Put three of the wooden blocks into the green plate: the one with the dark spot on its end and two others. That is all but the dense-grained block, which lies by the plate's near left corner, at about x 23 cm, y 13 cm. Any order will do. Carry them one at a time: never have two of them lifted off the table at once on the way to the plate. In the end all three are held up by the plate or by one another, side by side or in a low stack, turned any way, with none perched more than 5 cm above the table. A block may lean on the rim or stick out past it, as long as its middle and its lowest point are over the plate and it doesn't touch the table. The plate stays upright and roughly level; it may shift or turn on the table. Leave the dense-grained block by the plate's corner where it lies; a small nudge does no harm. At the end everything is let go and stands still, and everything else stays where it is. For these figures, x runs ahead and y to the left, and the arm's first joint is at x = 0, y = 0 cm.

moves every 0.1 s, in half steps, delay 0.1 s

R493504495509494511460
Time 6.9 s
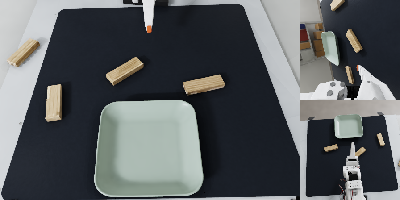C556 R497569330501565424508576565114

R490510493521486522460
R489512492527484524460
R487512491527484524460
R487512491527482521464
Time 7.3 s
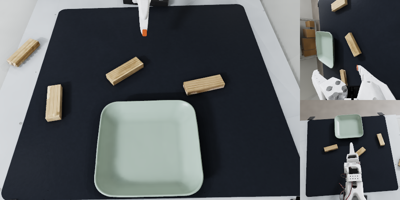C556 R496570328497574432492567573066

R487512491528482520477
R485510490528480520492
R485510490529478518500
R488510489528478515500
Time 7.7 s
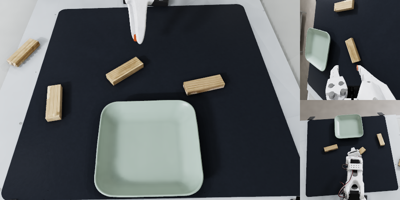C556 R493571326494583444473552581037

R489512492530478514500
R487512491529476511500
R487512491529476511500
R487514491529476508500
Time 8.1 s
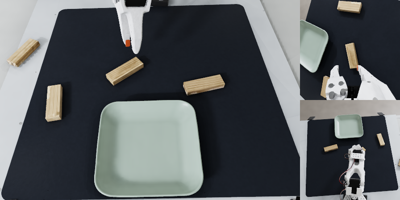C556 R490573323493591459456534583037

R489512492527476507500
R493508495519484504500
R494510498513488502500
R496514499513488502500
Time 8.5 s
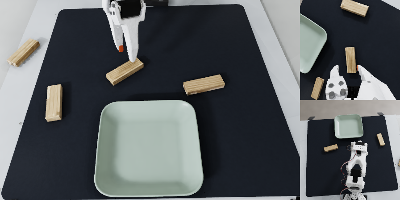C556 R488574321494595470444521580037

R496518499514488500500
R496518499514488500500
R497516500513490499500
R500508500507492500500
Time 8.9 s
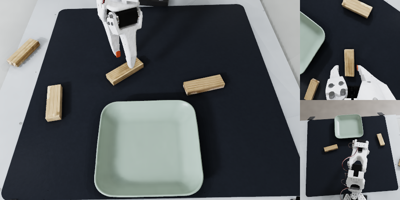C556 R487577321494597477439515578037

R500504503506496499500
R500504503
R500504503
R500504503
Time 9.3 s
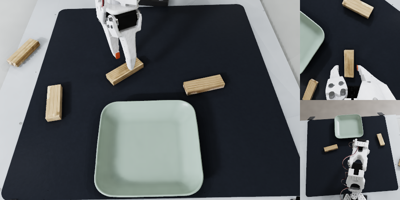C556 R487577320495597478438514577037

hold
hold
hold
hold
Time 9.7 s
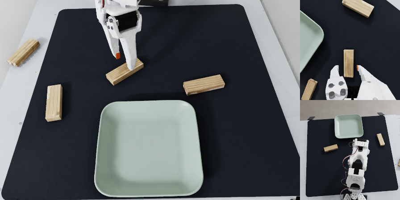C556 R487578321495598479437513577037

R506514499
R508528499
R510526493497496500500
R511518488497494500500
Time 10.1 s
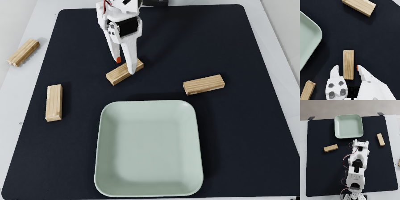C556 R487580320495598479437513576037

R507508490497496500473
R504504498500498500473
R502500497497500500481
R503500500500500500490
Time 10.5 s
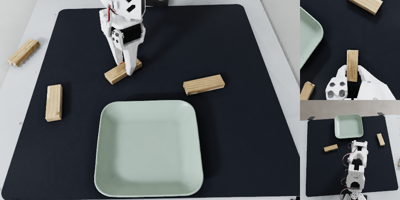C556 R488582319495598479435513575021

R501500498500500500490
R503500500500500500490
R503472500
R502444501
R500452493
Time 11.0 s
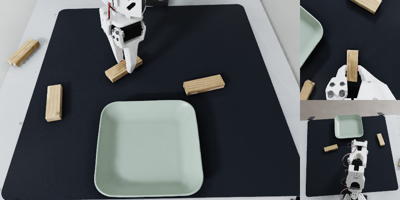C556 R488580320496598481435512575021

R500480493494500501490
R501496498
hold
R501496498
R501496498
R501496498
hold
